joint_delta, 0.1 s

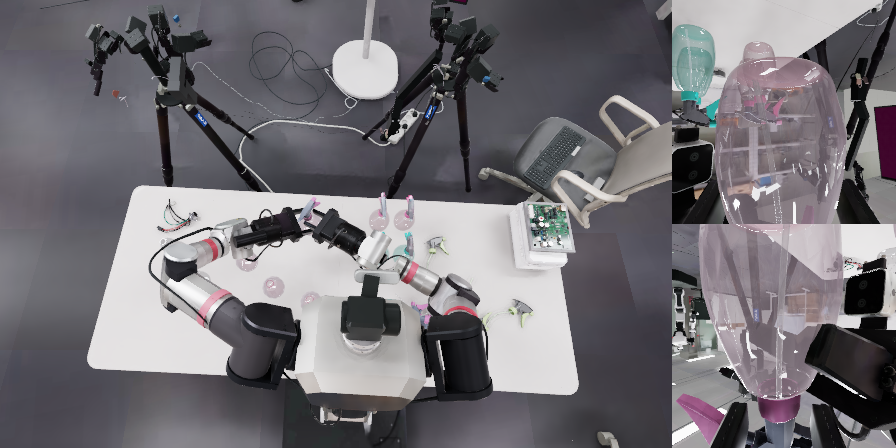R joints -45 -24 50 -96 159 -17 -79, 388 153 286, 49 84 -24, -86 51 1, 39. L joints -59 75 -83 -90 25 -30 -124, 396 173 235, 42 -80 -42, 89 46 0, 70. Camera -6 52 1386, 32 2 -95, 5 -100 0

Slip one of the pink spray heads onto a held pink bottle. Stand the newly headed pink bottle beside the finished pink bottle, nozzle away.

R512486495473501490501499 L500500500500500500500460
